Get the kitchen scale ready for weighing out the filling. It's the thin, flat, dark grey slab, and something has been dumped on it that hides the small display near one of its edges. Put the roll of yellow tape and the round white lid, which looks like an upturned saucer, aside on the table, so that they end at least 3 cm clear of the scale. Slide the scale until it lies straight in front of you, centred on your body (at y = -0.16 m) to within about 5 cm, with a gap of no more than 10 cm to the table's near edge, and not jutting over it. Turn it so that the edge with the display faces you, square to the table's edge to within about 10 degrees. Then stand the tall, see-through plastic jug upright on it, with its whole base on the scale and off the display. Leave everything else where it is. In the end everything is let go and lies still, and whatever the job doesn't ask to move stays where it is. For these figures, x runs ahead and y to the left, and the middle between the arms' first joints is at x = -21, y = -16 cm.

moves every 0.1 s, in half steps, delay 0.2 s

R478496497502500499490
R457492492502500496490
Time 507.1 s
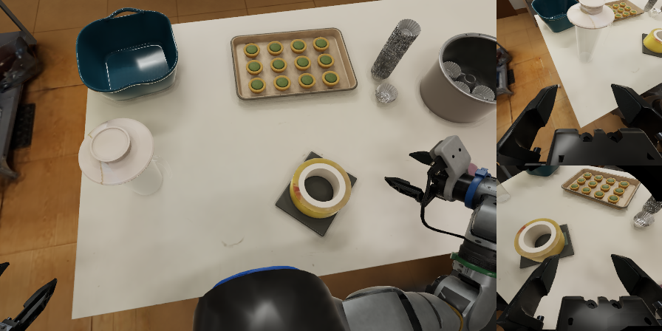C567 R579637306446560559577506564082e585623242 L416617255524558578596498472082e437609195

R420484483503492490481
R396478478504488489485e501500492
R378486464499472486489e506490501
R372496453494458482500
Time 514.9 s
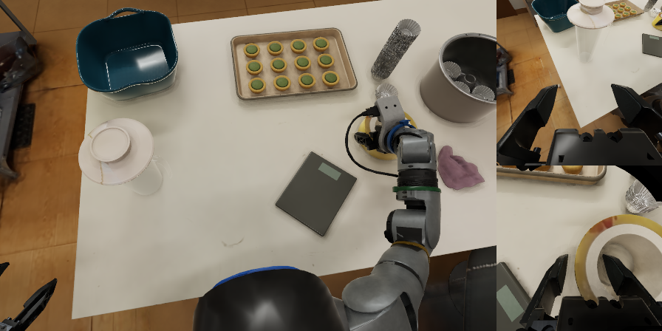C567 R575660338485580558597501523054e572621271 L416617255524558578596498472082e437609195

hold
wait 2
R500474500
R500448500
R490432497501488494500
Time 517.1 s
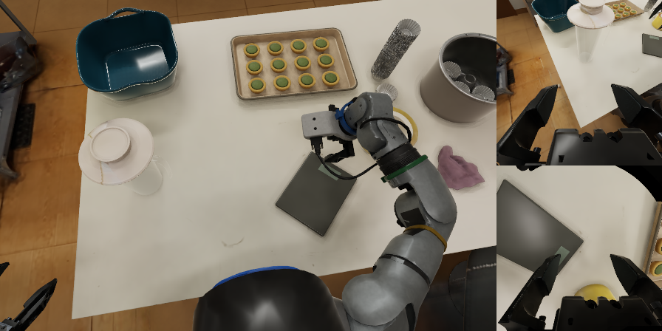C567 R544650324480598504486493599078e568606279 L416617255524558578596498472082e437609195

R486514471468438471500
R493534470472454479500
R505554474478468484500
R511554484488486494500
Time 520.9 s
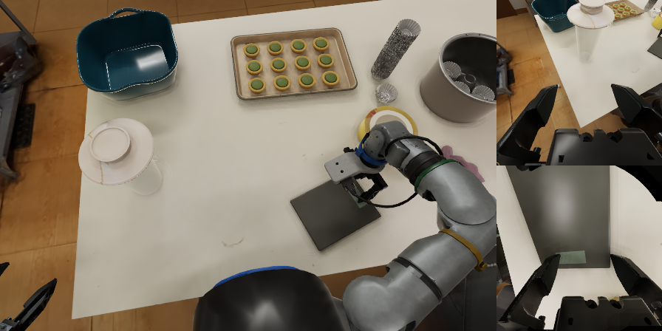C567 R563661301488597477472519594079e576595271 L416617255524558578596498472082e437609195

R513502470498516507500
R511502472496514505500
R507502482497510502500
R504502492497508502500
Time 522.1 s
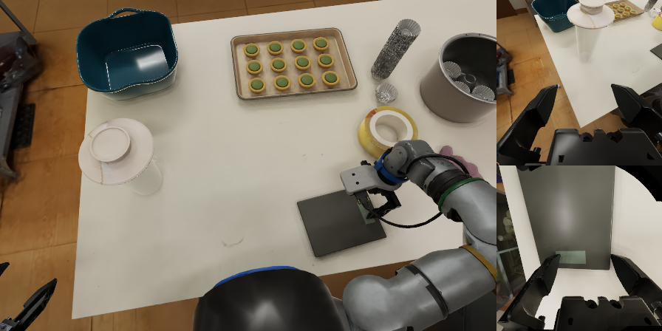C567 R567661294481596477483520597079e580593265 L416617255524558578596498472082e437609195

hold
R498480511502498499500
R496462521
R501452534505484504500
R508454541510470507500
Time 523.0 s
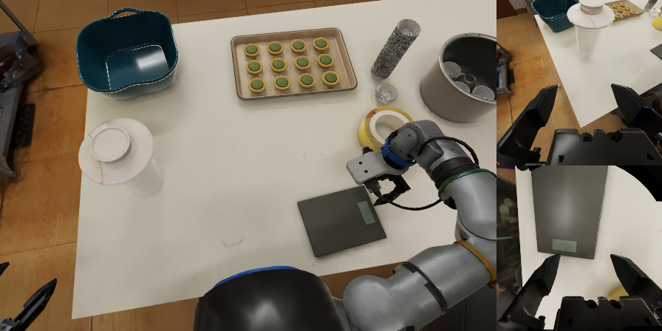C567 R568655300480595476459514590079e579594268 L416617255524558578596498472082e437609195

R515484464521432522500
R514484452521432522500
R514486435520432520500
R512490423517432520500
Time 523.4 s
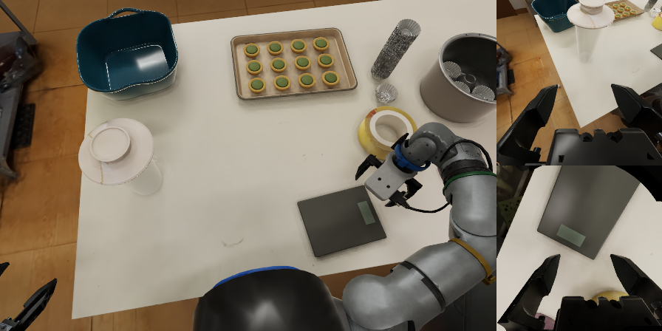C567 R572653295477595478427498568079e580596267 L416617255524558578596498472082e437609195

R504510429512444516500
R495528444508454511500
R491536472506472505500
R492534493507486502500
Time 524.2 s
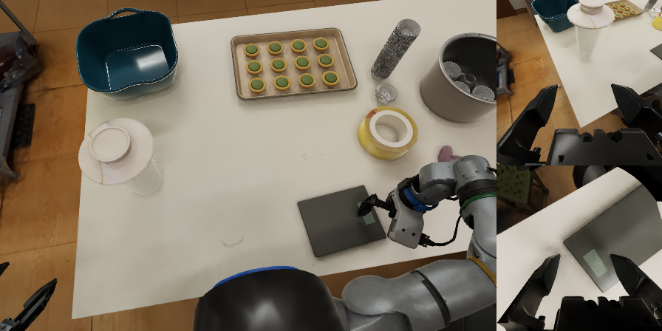C567 R572662282475594478408484536079e583596260 L416617255524558578596498472082e437609195

R498506501
R497506500
R497506500
R497506500
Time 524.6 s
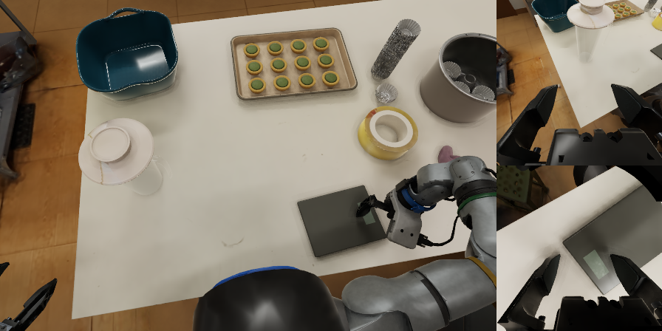C567 R572662282475594478408484535079e583596260 L416617255524558578596498472082e437609195

R497506500
R497506500
R498506501
R497504500
R497504500
R497506500
R500506500
R494498499
R490492500
R478494497
R468498491
R467500490498502501500
R470500490498504501500
R464496482496508505500
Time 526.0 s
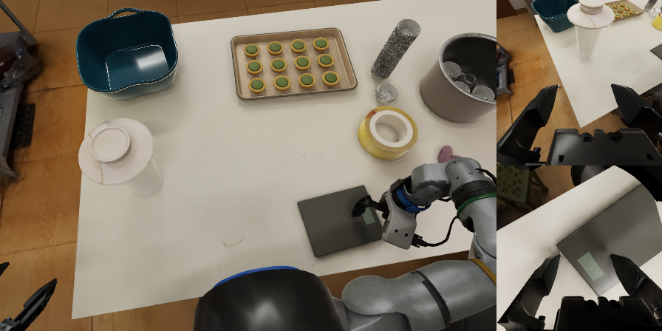C567 R569661282476595478408485535079e583595259 L416617255524558578596498472082e437609195

R451496474495508506500
R440496470493510508500
R433498468492510509500
R434498472492512509500
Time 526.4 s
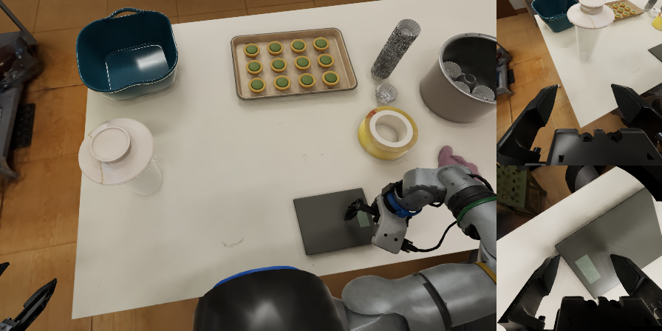C567 R563661279475594478409486540079e584592258 L416617255524558578596498472082e437609195

R436498475492512509500
R437496480490510507500
R438496481492510509500
R436496485493510508500
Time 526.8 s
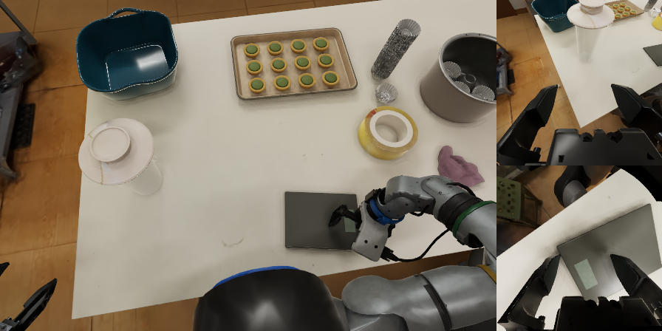C567 R553661275471593475413485546079e584592257 L416617255524558578596498472082e437609195

R436496488493510508500
R446496491493508508500
R460496493495506506500
R485498494498502504500
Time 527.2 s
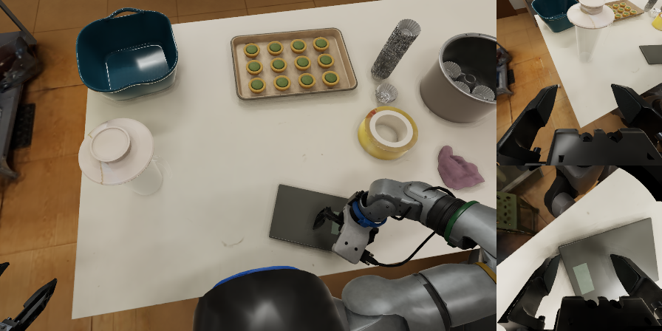C567 R544661273468591473416485552079e583593258 L416617255524558578596498472082e437609195

R500500493
R507504492
R511510492
R508508494
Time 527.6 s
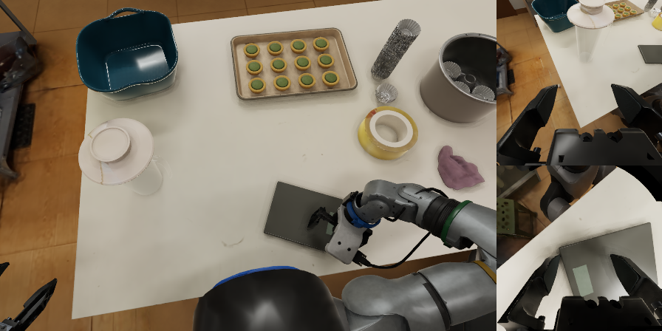C567 R543661272466590473417484553079e583593259 L416617255524558578596498472082e437609195

R506506495
R506508495
R505508494
R505508494
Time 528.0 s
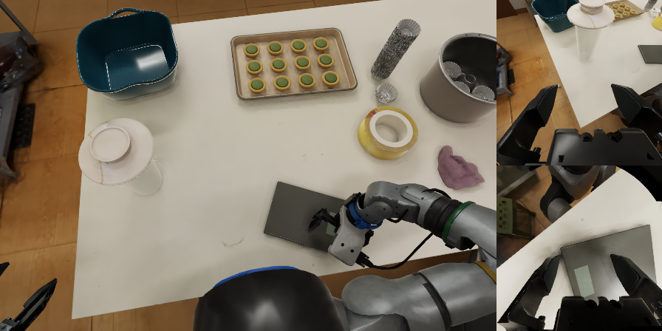C567 R543661272464589473416482552079e583593258 L416617255524558578596498472082e437609195

R505506494
R505508494
R505508494
R506508495
R505508494
R505508494
R505508494
R505508494
R509500498
R511492502
R498494504
R481498504
R470498503498502504500
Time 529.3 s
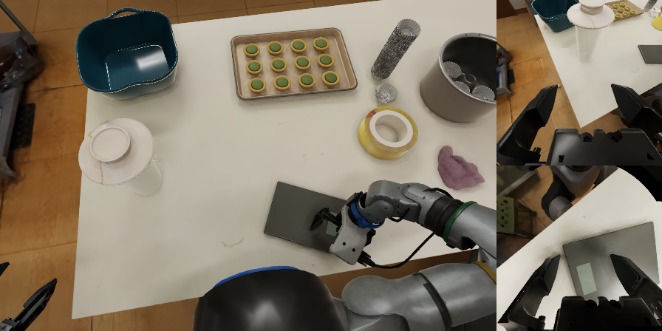C567 R545661273467590473416485553079e583593258 L416617255524558578596498472082e437609195

R467496500498504504500
R457494500496506505500
R441492502496508508500
R435492504494510509500
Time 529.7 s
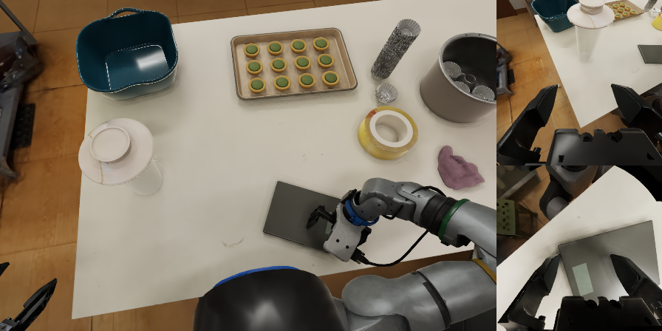C567 R541662273466590472418486555079e583595260 L416617255524558578596498472082e437609195

R438494507494510509500
R437494510494510509500
R436494515496510508500
R436492518496510508500
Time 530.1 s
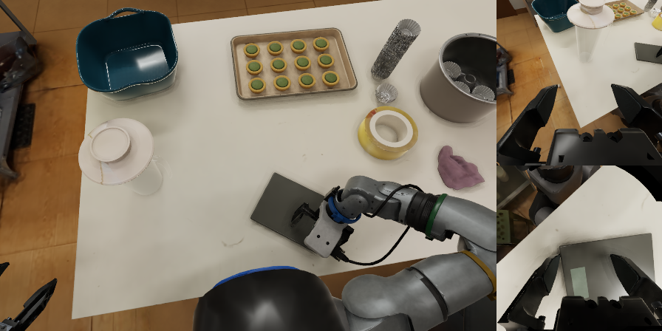C567 R531662275461587471422485560079e581599265 L416617255524558578596498472082e437609195

R438492521495512506500
R445492524496512505500
R449494526496512505500
R460494523499508506500e483526518
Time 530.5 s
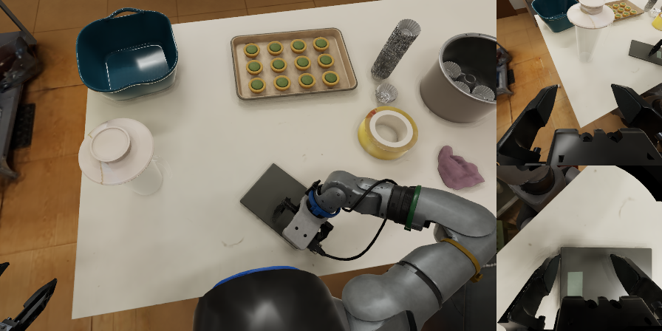C567 R521661277457585470426486565079e578604270 L416617255524558578596498472082e437609195

R468494521502506506500e487522512
R480492517504504505500
R488492514505502504500
R492492509505500504500
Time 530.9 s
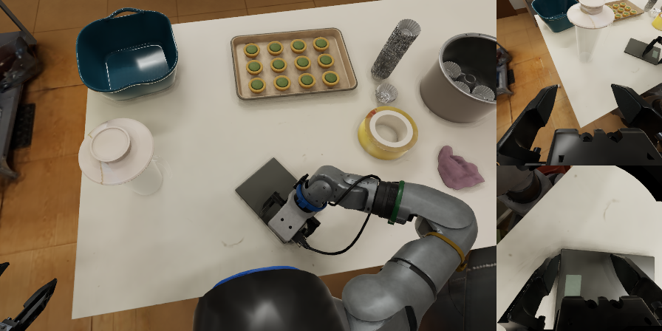C567 R516662279455583469429487569079e575608273 L416617255524558578596498472082e437609195

R492492509505500504500
R493492508505500504500
R492492506505500504500
R494494505
R495496504
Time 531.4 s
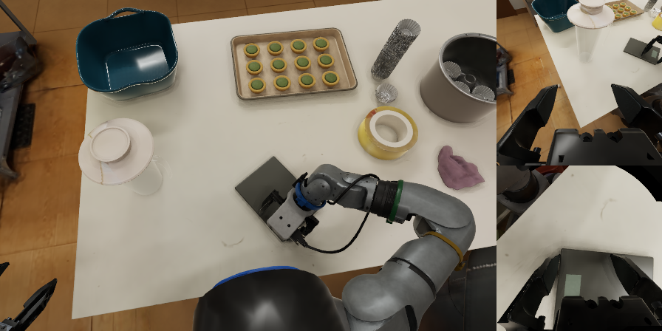C567 R515661280454583470429486569079e575608273 L416617255524558578596498472082e437609195

R498496501
hold
hold
hold
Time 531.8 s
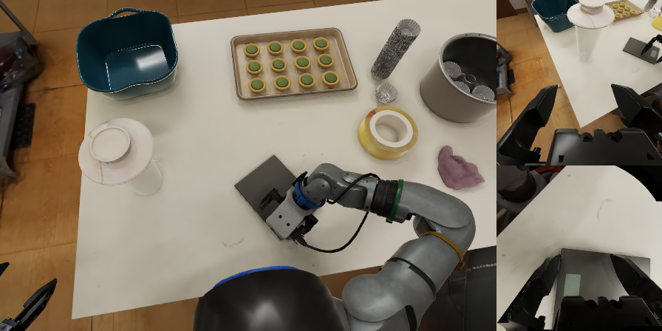C567 R515661281453583471430484569079e575608273 L416617255524558578596498472082e437609195

hold
R506480491
R512458483
R519444508514488499500
R519442536527476500500
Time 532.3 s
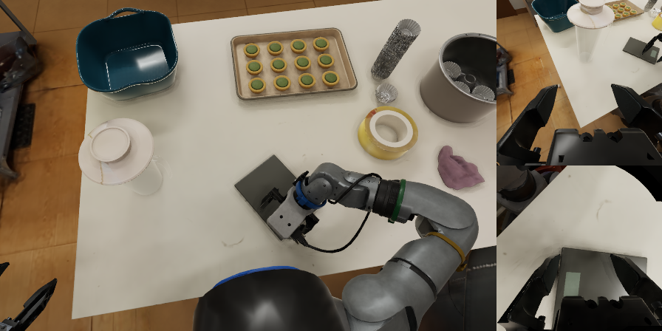C567 R516657281453584473430483569079e576606273 L416617255524558578596498472082e437609195

R526468568538460494500
R538496591543454488500
R552514599539446478500
R563516600535442474500
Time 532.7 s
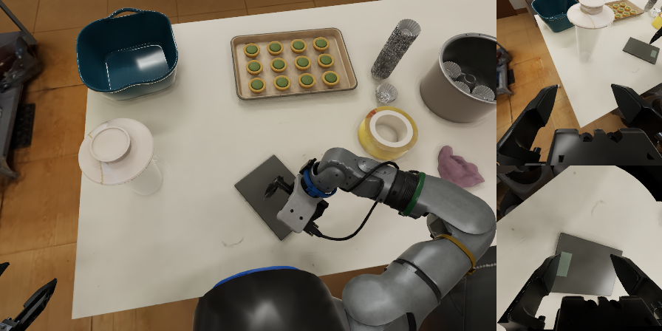C567 R519650290459589482417472548079e575602273 L416617255524558578596498472082e437609195

R558526584524448472500
R555540564517456472500
R536550531507476480500
R520552510502492489500
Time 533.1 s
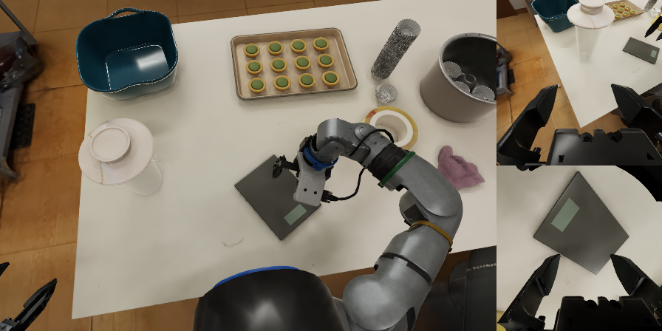C567 R526653306477596488403478513079e568605279 L416617255524558578596498472082e437609195

R509548498
R506542498
R504526499
R504514499
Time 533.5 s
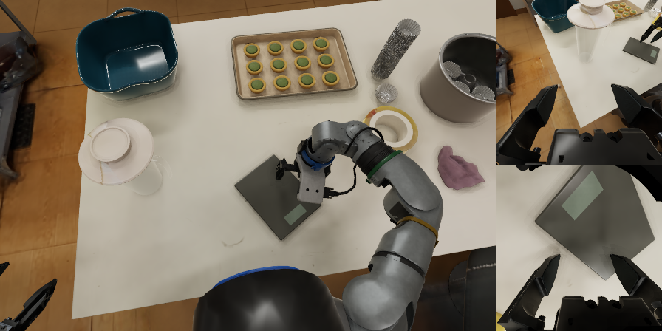C567 R528661307481597488402482508079e565608281 L416617255524558578596498472082e437609195

R503512498
R505512496
R505512496
R505512496
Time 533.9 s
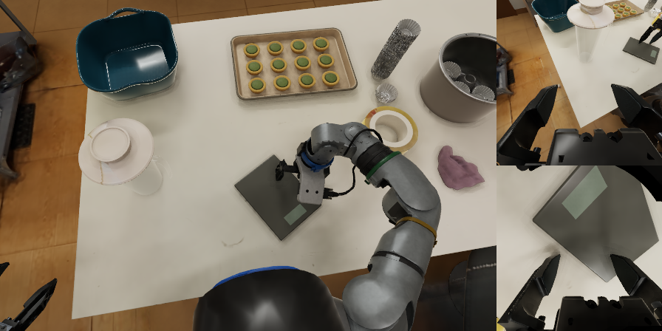C567 R528661307481597489402481507079e565609281 L416617255524558578596498472082e437609195

R505512496
R505512496
R505512496
R505512496
R505512496
R504512495
R504512495
R501500492
R500490490
R487494480
R476500475
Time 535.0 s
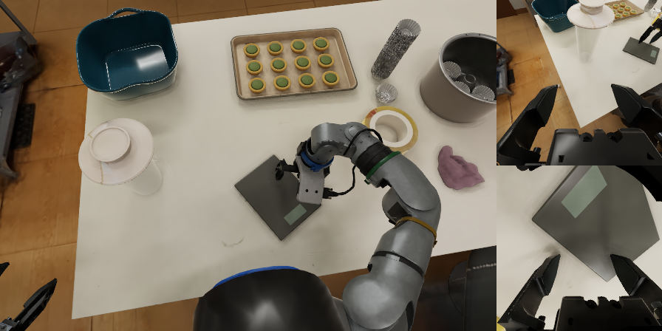C567 R528661307482598489402482508079e565609281 L416617255524558578596498472082e437609195

R474504475497504500500
R480504477496506498500
R477502470493508500500
R471502462490508503500
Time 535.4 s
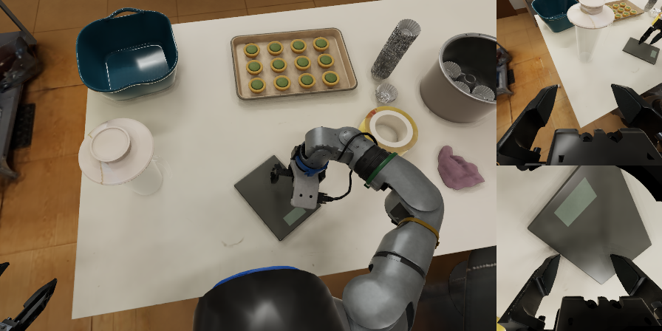C567 R525660304482598490402483510079e566609280 L416617255524558578596498472082e437609195

R465502456487508502500
R462502456488510501500
R459502456488510501500e492496506
R455502454487510502500e489496508
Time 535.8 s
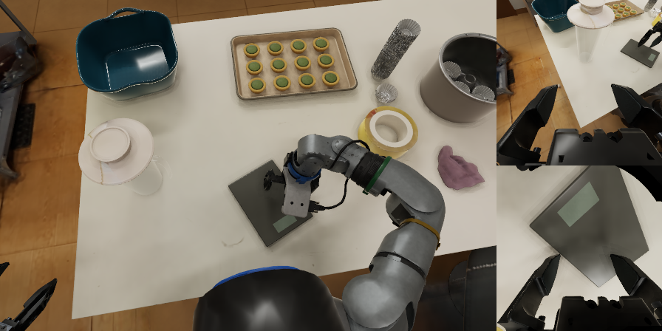C567 R520660298481597487403483515079e566609280 L416617255524558578596498472082e437609195

R454504455487510502500
R452506456485510504500
R449508456485508504500
R450508457484508502500
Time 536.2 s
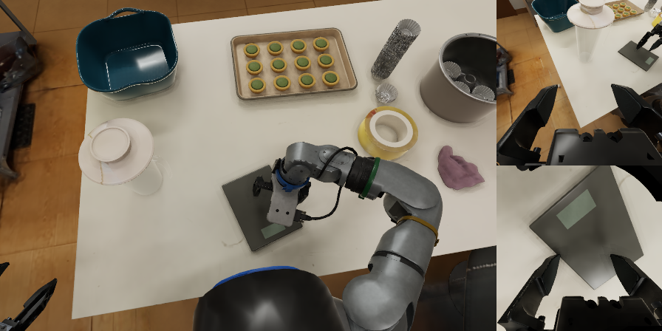C567 R513659294479597485404483522079e564608282 L416617255524558578596498472082e437609195

R457508462484508502500
R459508466487508502500
R500500500500500500500
R500500500500500500500
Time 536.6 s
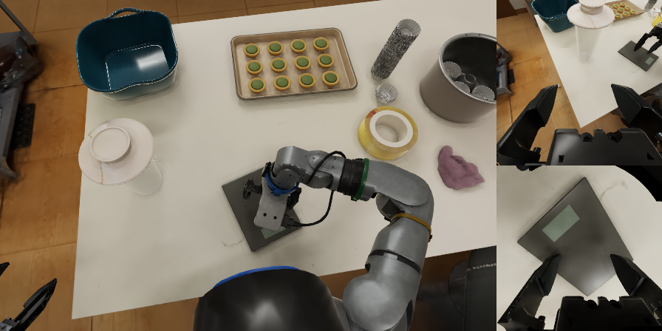C567 R508659291478596483405483526079e562609283 L416617255524558578596498472082e437609195

R525504506
R505506496
R508504501
R503504498
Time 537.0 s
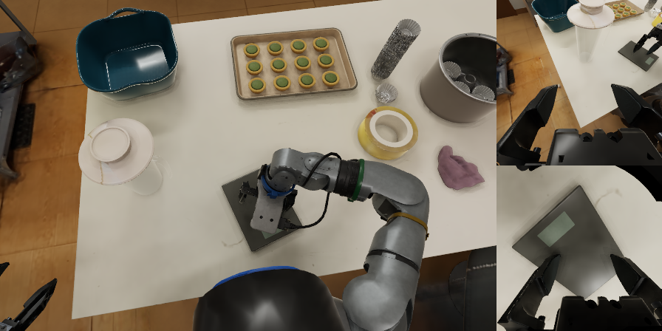C567 R508659291477596483405482525079e561609283 L416617255524558578596498472082e437609195

R502504499
R503504500
R503502500
hold
hold
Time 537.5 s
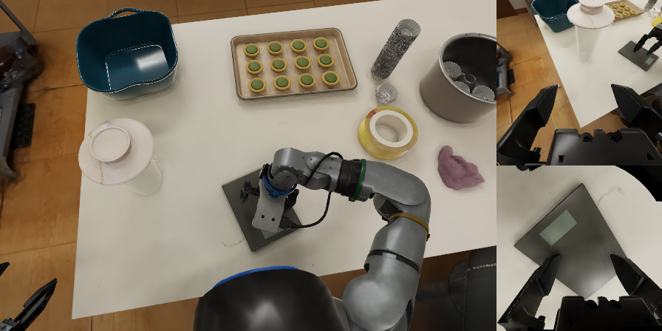C567 R508659291478596483405482525079e562609283 L416617255524558578596498472082e437609195

hold
hold
R506486498500498500500
R513472500502494499500
R536476508504484499500
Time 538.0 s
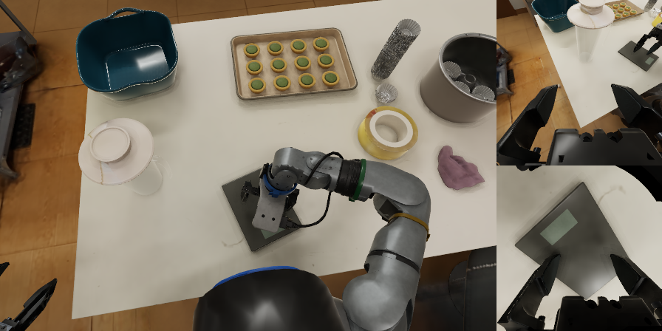C567 R509659291478596483405483526079e562609282 L416617255524558578596498472082e437609195

R552488513507474500500
R555498514507474500500
R547502512509478498500
R526500508507488500500
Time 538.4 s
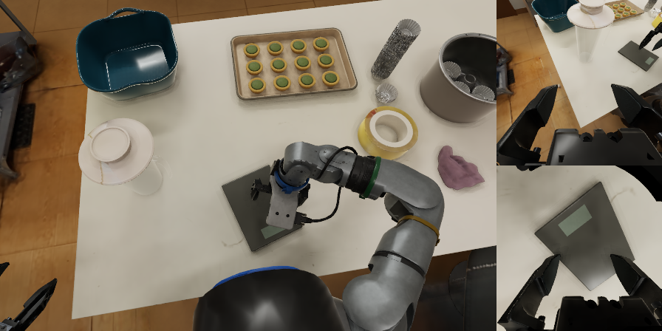C567 R517656293481597483402484515079e566606281 L416617255524558578596498472082e437609195

R512500506503494500500e504486499
R502500503e498488501
hold
hold
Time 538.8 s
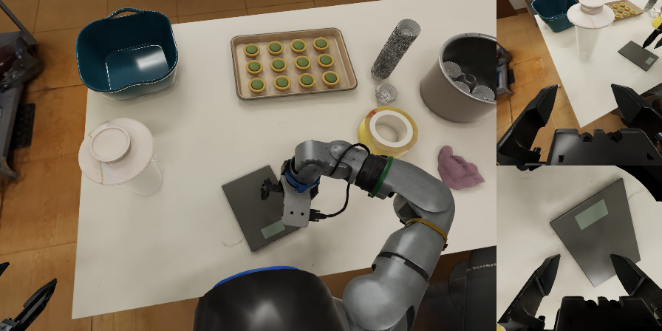C567 R520656294482597484402483508079e568605280 L416617255524558578596498472082e437609195

hold
hold
hold
hold
hold
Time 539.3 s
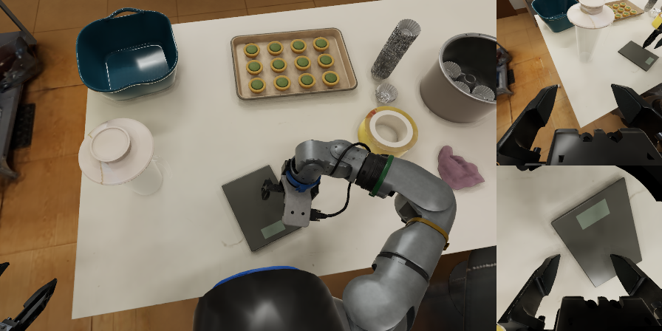C567 R520657294482597484402483509079e568604280 L416617255524558578596498472082e437609195

R500510503
R500524503
R500534503502500499500
R501536502
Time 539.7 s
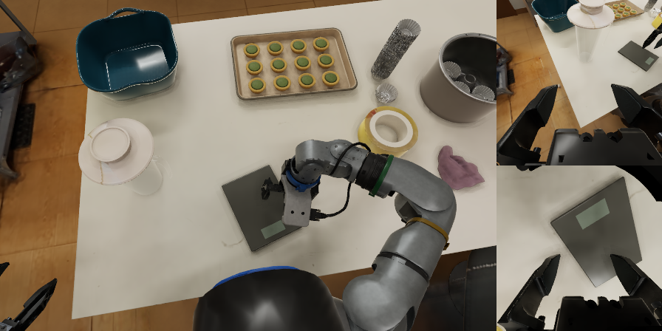C567 R520658294482597484402483509079e567605280 L416617255524558578596498472082e437609195

R501524502
R501512502
R500506500
R500506500
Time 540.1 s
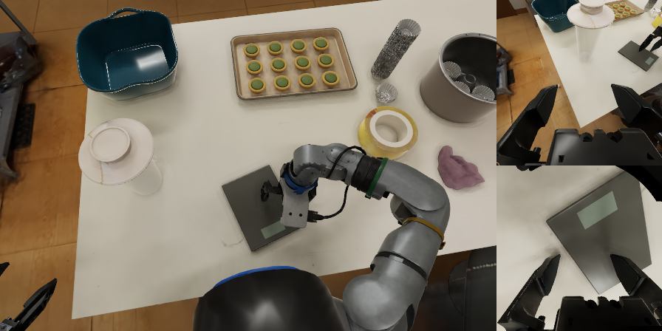C567 R520662294482597484402483509079e567607280 L416617255524558578596498472082e437609195

R500506500
R500506500
R500506500
R500506500
R500506500
R502506499
R502506499
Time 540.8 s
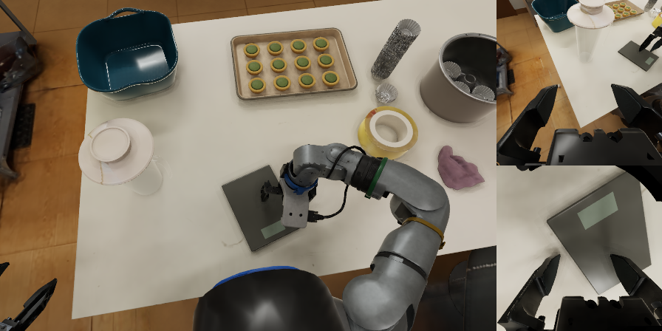C567 R520662294482597484402483508079e567607280 L416617255524558578596498472082e437609195

R500506500
R500506500
R497498500502504499500
R493490498
R483492490
R474496485
R472498483
R476498481498500501500
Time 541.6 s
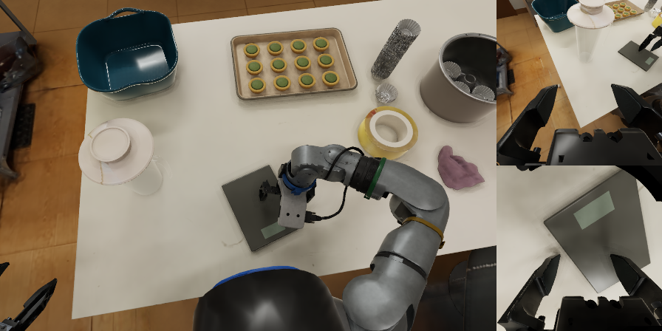C567 R518661293482597485402484511079e566607281 L416617255524558578596498472082e437609195

R469496476497500502500
R459496468495500504500
R452496466492502503500
R450496467492502503500
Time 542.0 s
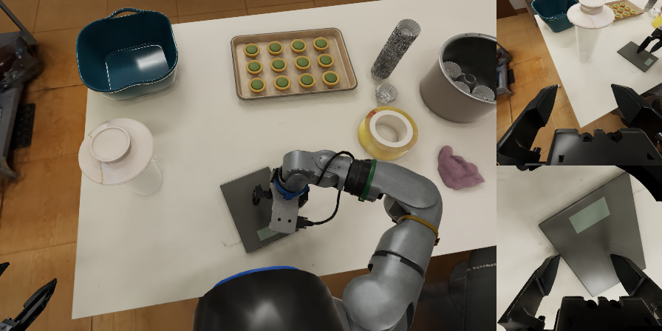C567 R513661290483597484402485512079e563608282 L416617255524558578596498472082e437609195

R453496470494502502500
R455496474494502502500
R463498480
R469498486
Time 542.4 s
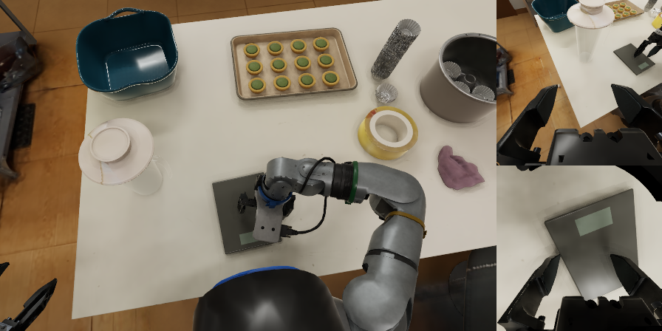C567 R506661286482597481402485514080e559610284 L416617255524558578596498472082e437609195

R482496493e488490507
R490496497e494488505
R495498496
R496498495
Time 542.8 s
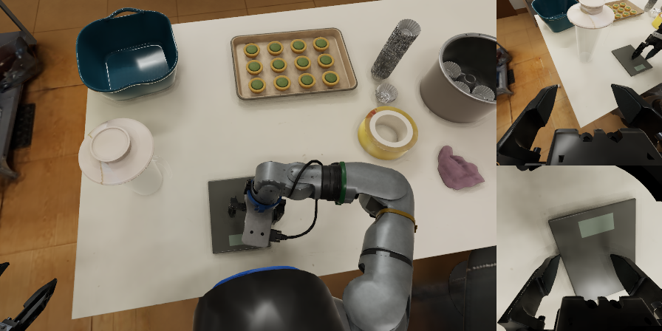C567 R502661284482596480402485514080e556610285 L416617255524558578596498472082e437609195

R496498498
R495498496
R496498495
R498498497
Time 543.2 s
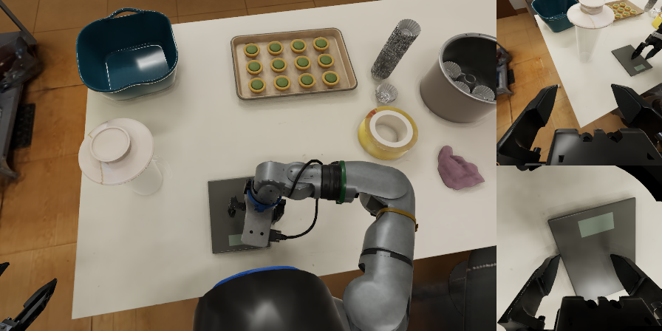C567 R502661284482596480402484515080e556609285 L416617255524558578596498472082e437609195

R498498497
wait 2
R510476503 L511494514514500495500
R520454503 L522490529524500489500
R538434517492518506500 L541484552542502479500
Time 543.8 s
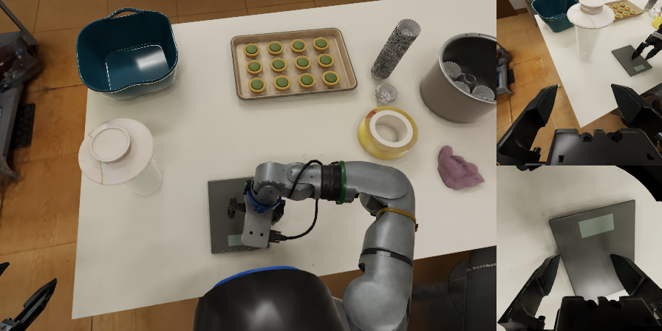C567 R502660284481596480402484515080e557608285 L416616256523556579596498473082e437611196

R550430527482534513500 L552480566552502473500
R563438540476552521500 L554476589558502471500e504574532
R569448546469558526500 L554474605556504471500e500572550
R570452550469564528500 L531472622542506479500
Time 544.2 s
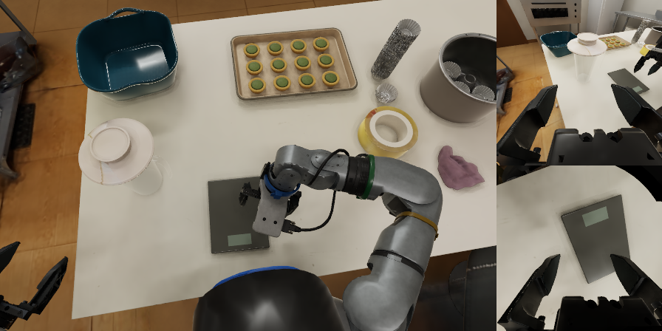C567 R511649288471593477408480533080e566603281 L422612267527524593596495473082e437620200

R567450550470564530500 L510472630529506486500
R566448548472566529500 L489482636505502494500
R566448548472566529500 L482486636492502499500
R566448548470568527500 L510496613464502512500
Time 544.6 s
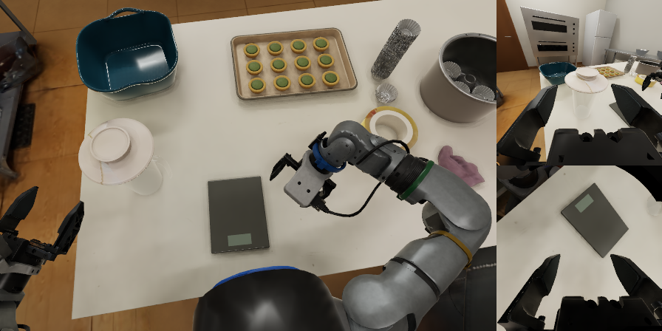C567 R524641296448583477433477570080e576599272 L425605289531499595595492469082e433623214

R568448547470568527500 L536506591444500522500
R571450552471570524500 L562522553430502527500
R572452556471570524500 L566532528429500526500
R573454558472570523500 L553546510436498521500
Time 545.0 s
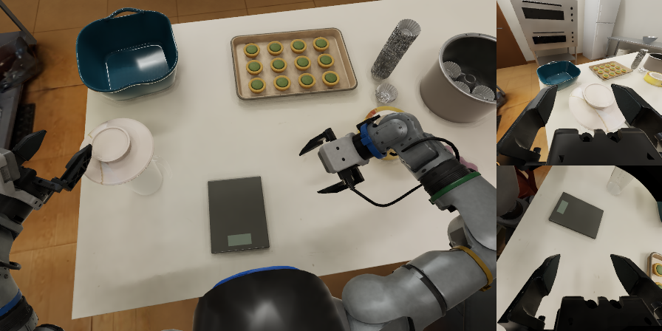C567 R535633304430570489470484594080e580596266 L431598307532523592595499468082e428609229

R576458558471570522500 L538546504446496518500
R563466548478556517500 L510540500464494512500
R553474538482544513500 L496522498482494506500
R533484520490526507500 L493510498494496502500
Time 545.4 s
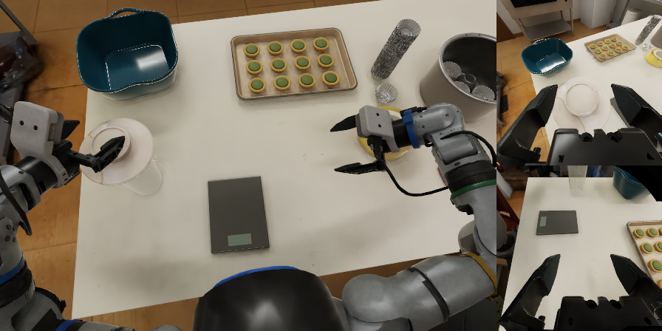C567 R545626314421561509509498600080e581594263 L441603309529553580594499467082e430599239

R520492510495514504500
R512496503 L500494500
R512496503 L501492502
R511498502 L501492502
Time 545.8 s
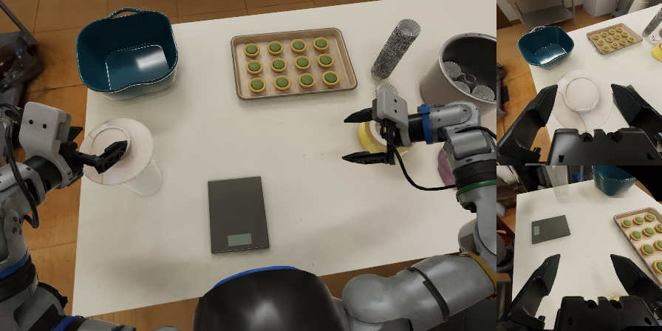C567 R548624316420558514519502598080e581594263 L439605308527556579595498469082e430599240

R510498500 L501494502
R507498500
R506500501
R506500501
